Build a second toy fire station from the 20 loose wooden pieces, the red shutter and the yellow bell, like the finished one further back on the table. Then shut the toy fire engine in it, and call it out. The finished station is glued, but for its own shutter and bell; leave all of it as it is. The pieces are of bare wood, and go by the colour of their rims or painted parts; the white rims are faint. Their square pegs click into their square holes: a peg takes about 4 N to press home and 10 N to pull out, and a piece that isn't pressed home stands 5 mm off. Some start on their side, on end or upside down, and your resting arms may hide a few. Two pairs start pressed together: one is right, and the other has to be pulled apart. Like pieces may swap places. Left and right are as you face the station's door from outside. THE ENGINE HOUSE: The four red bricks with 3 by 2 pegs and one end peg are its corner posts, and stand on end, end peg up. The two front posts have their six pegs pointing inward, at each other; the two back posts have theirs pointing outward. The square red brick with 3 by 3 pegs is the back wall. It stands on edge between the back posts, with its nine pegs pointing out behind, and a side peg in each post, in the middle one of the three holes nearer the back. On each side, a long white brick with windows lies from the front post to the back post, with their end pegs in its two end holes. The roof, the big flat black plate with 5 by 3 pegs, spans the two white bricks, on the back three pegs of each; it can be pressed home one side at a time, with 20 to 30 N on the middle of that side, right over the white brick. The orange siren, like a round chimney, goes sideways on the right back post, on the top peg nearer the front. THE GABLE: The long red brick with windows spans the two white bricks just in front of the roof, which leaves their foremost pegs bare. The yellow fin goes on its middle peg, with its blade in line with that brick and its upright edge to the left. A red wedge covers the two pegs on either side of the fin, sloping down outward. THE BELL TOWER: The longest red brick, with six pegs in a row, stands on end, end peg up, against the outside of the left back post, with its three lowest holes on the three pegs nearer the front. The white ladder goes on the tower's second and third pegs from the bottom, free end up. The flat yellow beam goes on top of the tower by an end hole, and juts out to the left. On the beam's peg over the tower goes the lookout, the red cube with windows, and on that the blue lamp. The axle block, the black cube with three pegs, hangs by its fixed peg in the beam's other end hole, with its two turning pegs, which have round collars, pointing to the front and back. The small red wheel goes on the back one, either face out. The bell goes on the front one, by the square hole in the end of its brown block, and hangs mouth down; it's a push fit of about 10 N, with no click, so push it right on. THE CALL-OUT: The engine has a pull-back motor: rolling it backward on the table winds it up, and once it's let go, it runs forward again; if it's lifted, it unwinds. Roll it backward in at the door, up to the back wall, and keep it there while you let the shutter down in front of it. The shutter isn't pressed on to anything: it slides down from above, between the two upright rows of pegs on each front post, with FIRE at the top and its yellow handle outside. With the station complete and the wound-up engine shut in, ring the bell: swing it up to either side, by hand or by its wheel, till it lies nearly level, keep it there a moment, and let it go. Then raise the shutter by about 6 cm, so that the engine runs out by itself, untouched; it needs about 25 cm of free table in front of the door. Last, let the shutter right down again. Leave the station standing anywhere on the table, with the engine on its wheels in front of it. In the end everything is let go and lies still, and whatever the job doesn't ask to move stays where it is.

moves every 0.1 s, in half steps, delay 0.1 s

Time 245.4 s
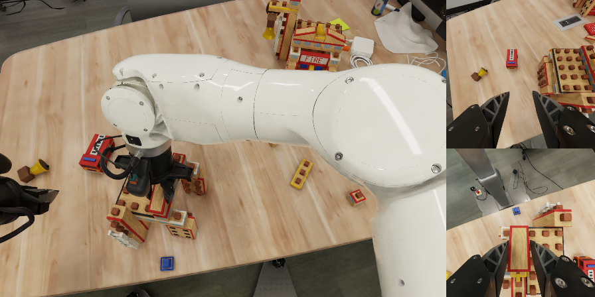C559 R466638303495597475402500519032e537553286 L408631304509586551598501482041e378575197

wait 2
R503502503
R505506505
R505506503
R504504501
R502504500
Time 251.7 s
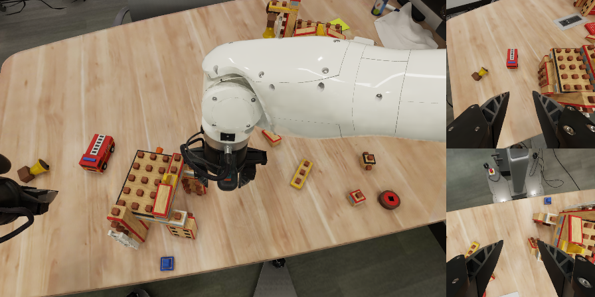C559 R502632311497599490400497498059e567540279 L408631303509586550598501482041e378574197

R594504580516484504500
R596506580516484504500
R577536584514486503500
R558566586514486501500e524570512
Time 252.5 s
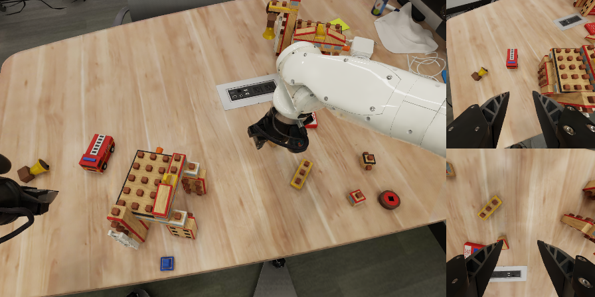C559 R530649346493599512405497470059e582561279 L408631303509586550598501482041e378573197

R533584576512486503500 Le500484502
R531578567512486501500
R525562557510488500500e463524518
R524550545506492499500e461514517
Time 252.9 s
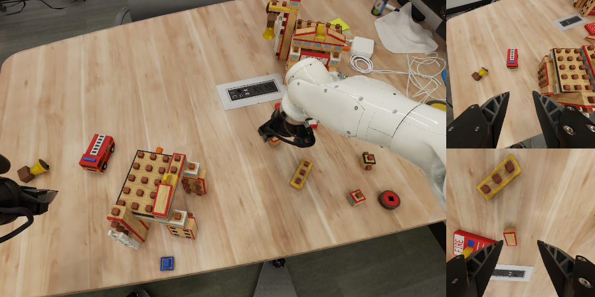C559 R535665361489597520409498459060e577573283 L408631303509586551598501482041e378572197

R521532532505494497500
R516524520504496499500
R508514510
R505506503
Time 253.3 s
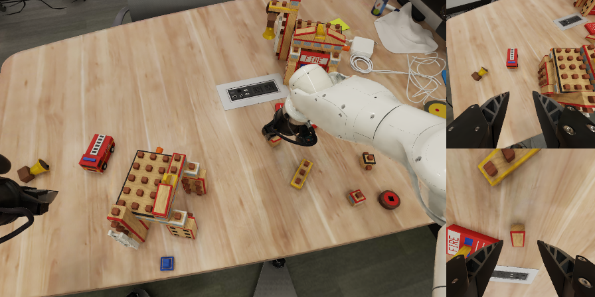C559 R538671367488597523411499455059e572575285 L408631303509586550598501482041e378571197

hold
hold
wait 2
R499520504
R496540509
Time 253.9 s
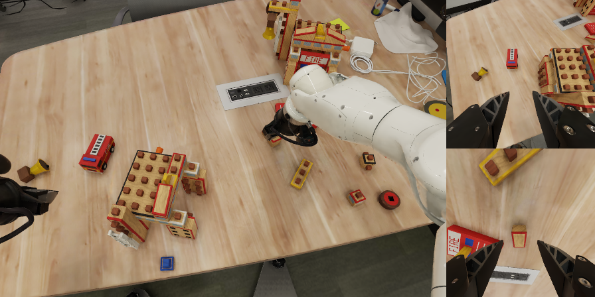C559 R539672368488596523411499455060e571576285 L408631303509586550598501482041e378571197

R496550507
R498546508
R501536506
R501528504
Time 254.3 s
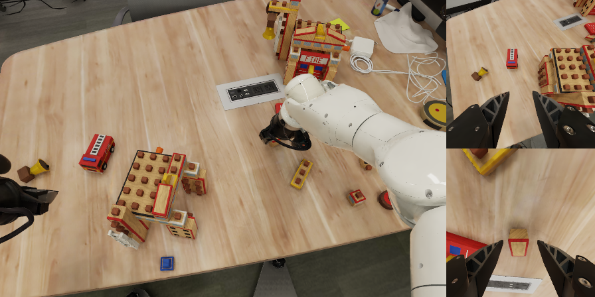C559 R537680370488596523411499455059e565582287 L408631303509586550598501482041e378571197

R501516504
R500510502
R501504502500500500460
R502502500500500500460
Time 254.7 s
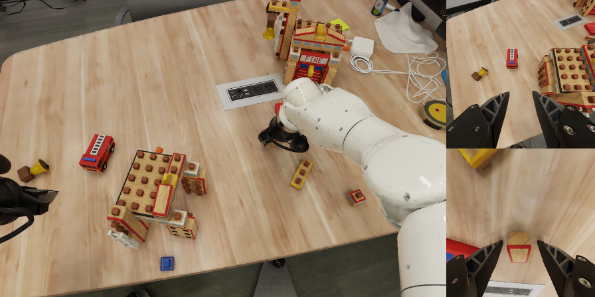C559 R537683370488597523411499455053e563585287 L408631303509586550598501482041e378571197

R502500500500502500460
R500500500500500500470
R500500498500500500470
R500500500500500500470
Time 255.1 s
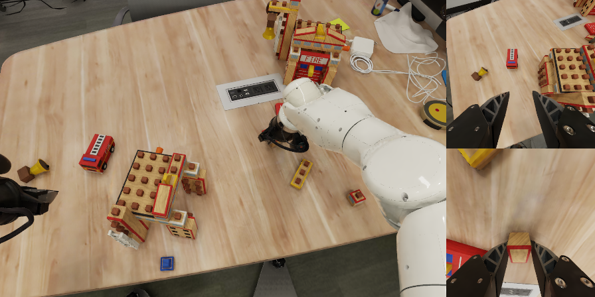C559 R537684370488597523411499455031e563585287 L408631303509586550598501482041e378571197

R500488500
R502474500
R500446502
R497426503e523440499
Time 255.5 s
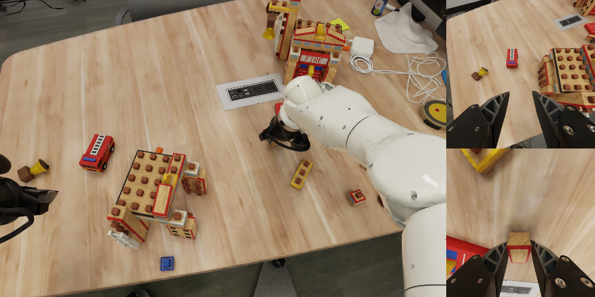C559 R538680370488597522411500455031e564583287 L408631303509586550598501482041e378571197

R495446505e512456501
R503480505
R504502499
hold
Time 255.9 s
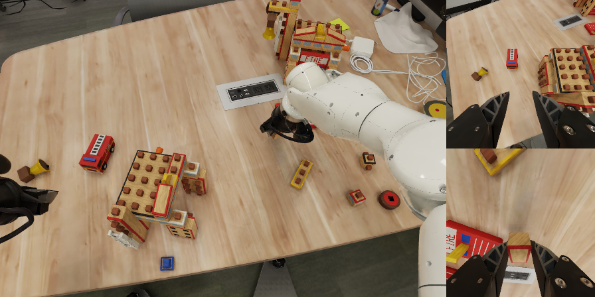C559 R537672370488596523411499455031e567576287 L408631303509586550598501482041e378571197

hold
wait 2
R482490488500504500490
R466480478500510500490
R437462464501514502490
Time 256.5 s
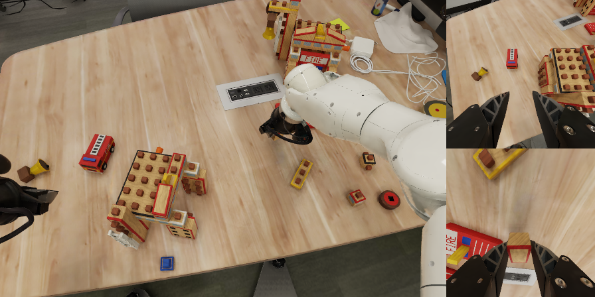C559 R536672369489597523410500457031e568575287 L408631303509586550598501482041e378571197

R422452455501518502490
R405440442499522504490
R397434439500524502490
R392432435501524502490
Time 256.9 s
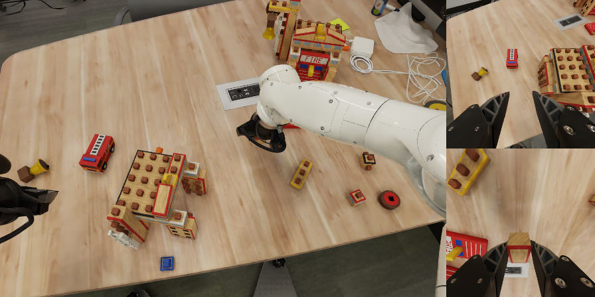C559 R521663358493597525404500473031e570569286 L408631303509586550598501482041e378571197

R391434433500524502490
R394436434500524502490
R394436436502524500490
R396436434500524500490
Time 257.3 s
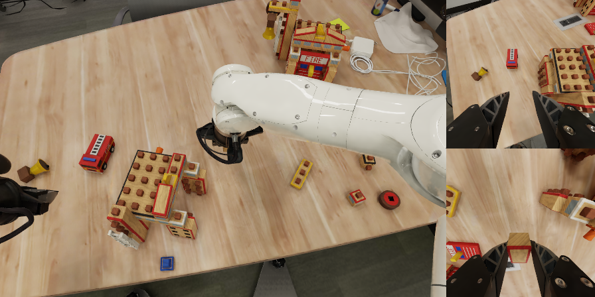C559 R500650345498597526400500493031e563563287 L408631303509586550598501482041e378571197

R393434431500522502490e437486507
R403438440501522502490e435488505
R407446441500520502490
R430470457500516500490
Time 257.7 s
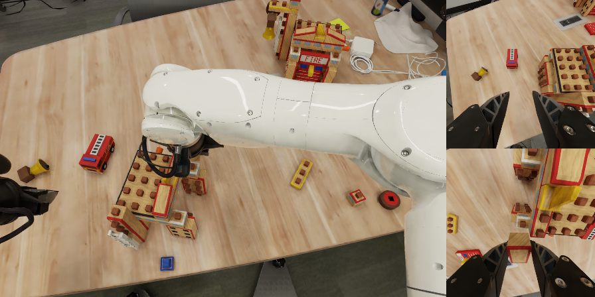C559 R480638332502597525401500511031e551559288 L408631303509586550598501482041e378571197

R444490468500512502490
R474512481500508500490
R487522493e480490497
R498516500e491488496
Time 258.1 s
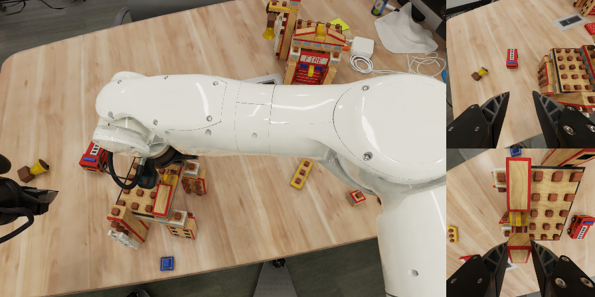C559 R470637326504597525402499518031e541558288 L408631303509586550598501482041e378571197

R503500503
R501496502
hold
hold
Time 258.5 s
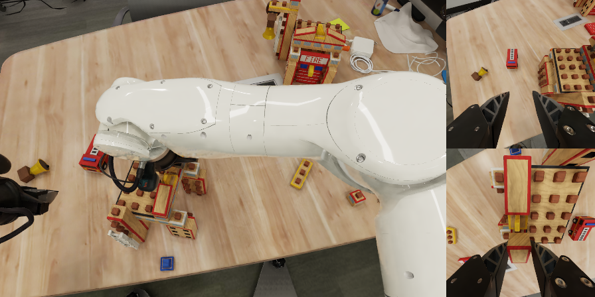C559 R470639326504597525402499518031e540557288 L408631303509586550598501482041e378571197

R502500499
R503504495
R503506497
R502504500
R500504500e495484497
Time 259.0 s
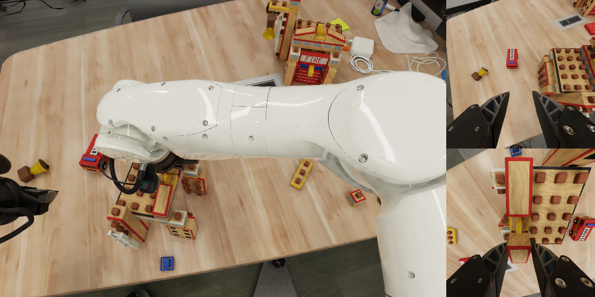C559 R471639325504597526402499518031e540557288 L408631303509586550598501482041e378571197

R500506500e493482494
hold
R500504500
R498504500
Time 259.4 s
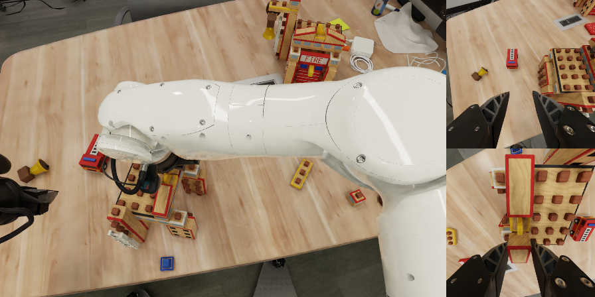C559 R471640325504597526402499519031e540555287 L408631303509586550598501482041e378571197

R498504500
R498506500
R498506500
R500504500e495490497
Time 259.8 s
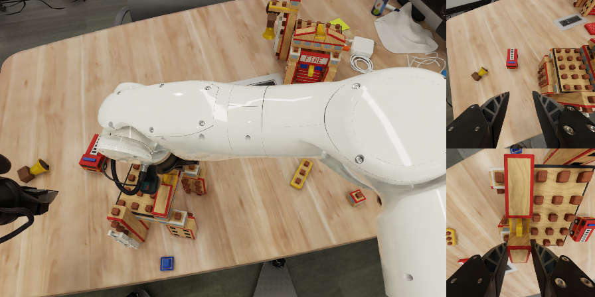C559 R471641325504597526402499518031e539555287 L408631303509586550598501482041e378571197

R500504500e495488497
R500502500
R500504500
hold
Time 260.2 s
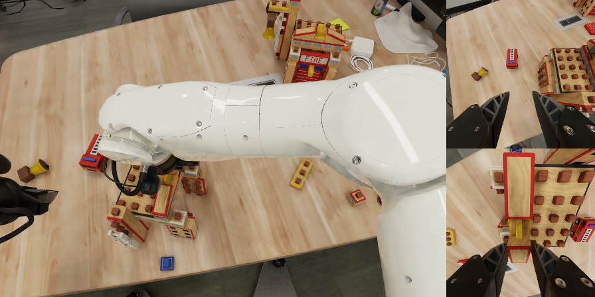C559 R471641325504597526402499519031e539554287 L408631303509586550598501482041e378571197

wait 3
R500502498
hold
R500504498
R501506496
R501508496498500500490
R501508496
R501508496
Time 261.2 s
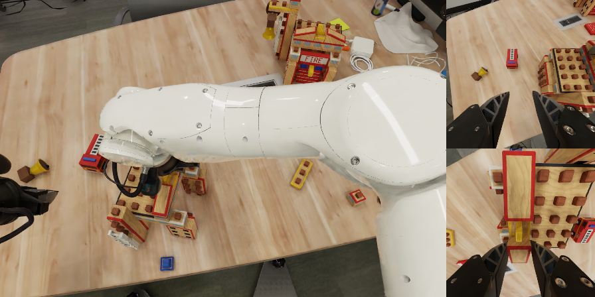C559 R471642325504597526402499519031e539554287 L408631303509586550598501482041e378571197

R501508494
R501510494
R501512494
R501514494
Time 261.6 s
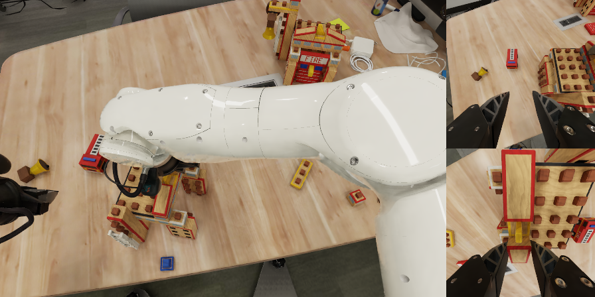C559 R471643325504597526402499519031e539555287 L408631303509586550598501482041e378571197

R502514492
R502510492
R502510492
R502510492
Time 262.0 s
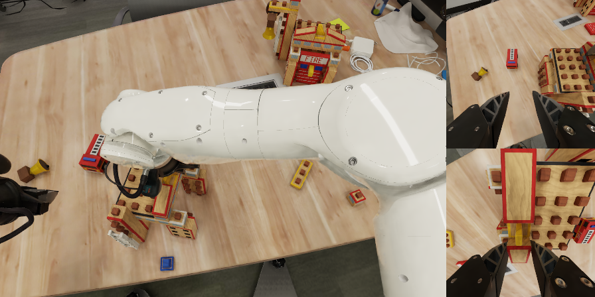C559 R471643325504597526402499519031e539555287 L408631303509586550598501482041e378571197

R502508492
R502508492
R501506494
R500502498
R500498500
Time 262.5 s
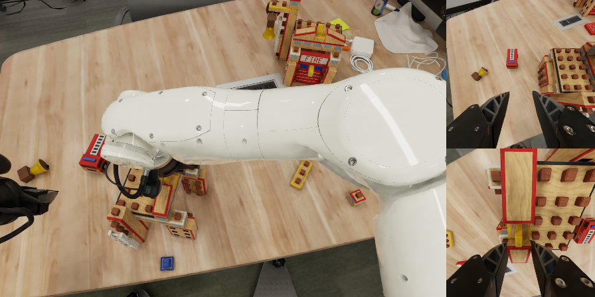C559 R471644325504597526402499519031e538555287 L408631303509586550598501482041e378571197

hold
hold
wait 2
R500498500500500500519
R500498500500500500519
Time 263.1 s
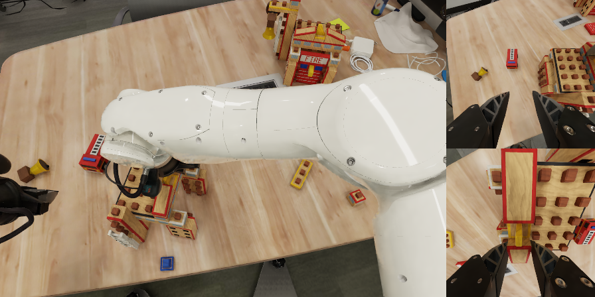C559 R471644325504597525402499518032e538555287 L408631303509586550598501482041e378571197

R500498500500500500516
hold
hold
hold
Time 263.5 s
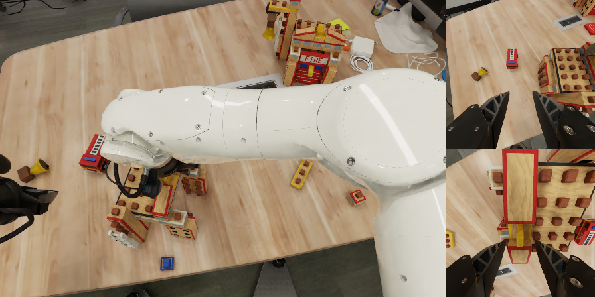C559 R471644325504597525402500519049e538555287 L408631303509586550598501482041e378571197

hold
R499486498
R498472493
R500450490500502502500
R505436487499504504500
R544450496496522516500
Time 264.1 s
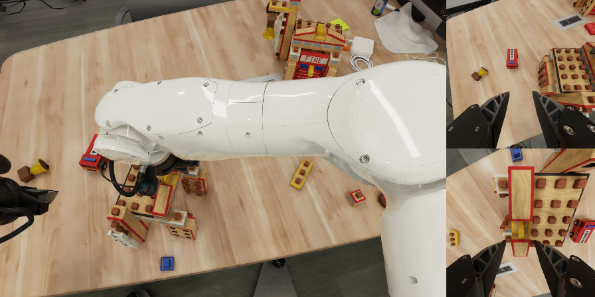C559 R471637323504597524402500519049e542552286 L408631303509586550598501482041e378571197

R581472505490538524500
R616490515487548530500
R624494515485552536500
R632500515483556535540 Le501486502
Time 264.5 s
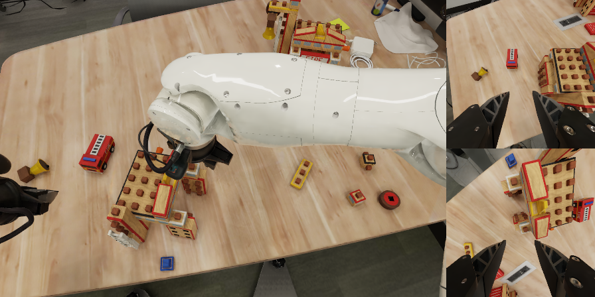C559 R489632324492598517413484547049e564552284 L408631303509586550598501482041e378571197

R630500517483556535540 Le501486502
R628500516483556535528e633560427
R630502517483556535508e618564417
R626508514483556537500
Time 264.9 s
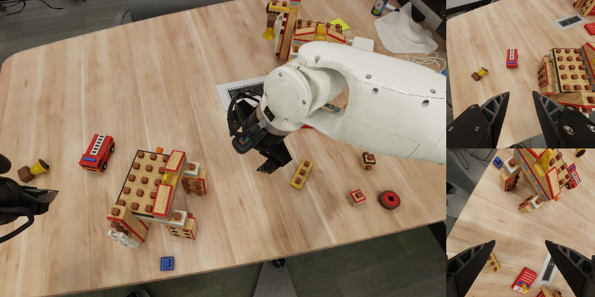C559 R516631328473595513445473579089e592560271 L408631304509586551598501482041e378570197

R624512515483556537500
R607548515483556535500
R591582516484558533500
R585610504480556532500
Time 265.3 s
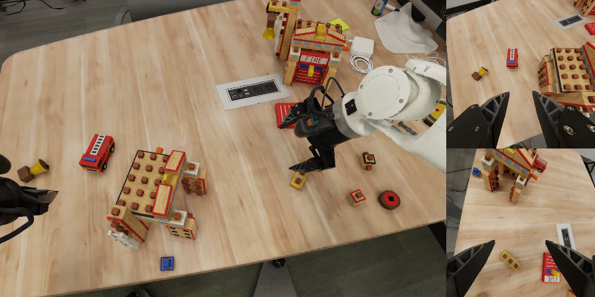C559 R538637332453587518489474596090e608569255 L408631303509586550598501482041e378570197

R585614506481556535500
R579608504482552531500 Le501486502
R576602502481548526500 Le501484502
R559582502485538521500
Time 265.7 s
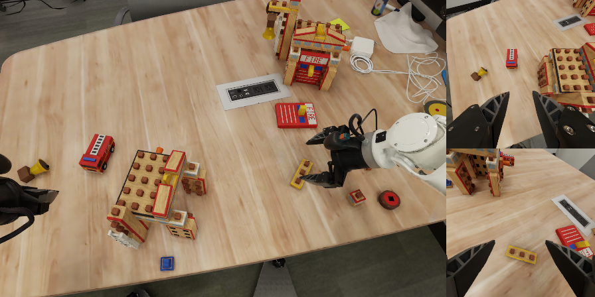C559 R553657334441576529531488594090e611574248 L408631303509586551598500482041e378569197

R549572499488532516500
R531548501493522513500
R524536495494514507500
R511516498497506503500
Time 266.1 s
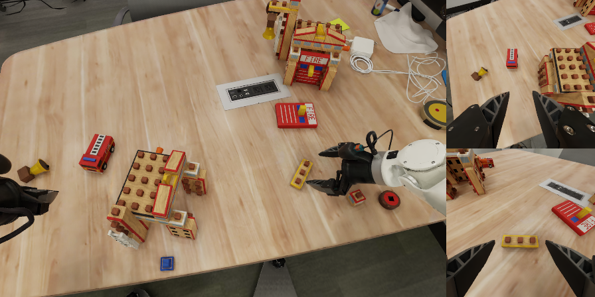C559 R562669335439570536550499586090e611577249 L408632303509586550598501482041e379568198

R505508497
hold
hold
hold
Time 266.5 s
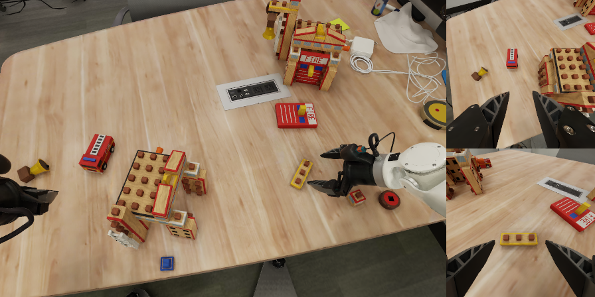C559 R563670335439570537552500586090e610577250 L408631303509586550598501482041e379568198

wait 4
R488516507
R474530514
R470536513
R474534514
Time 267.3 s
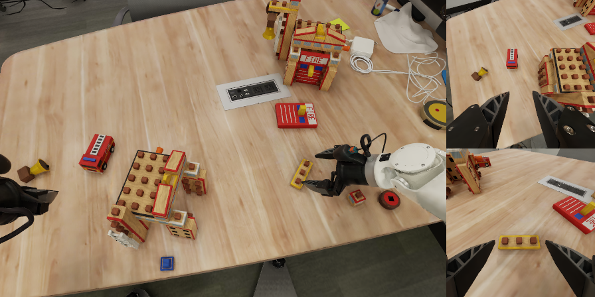C559 R559674337439570537552500586090e608578253 L408631303509586550598501482041e379568198

R481528512
R486520509
R493512504
R495508503
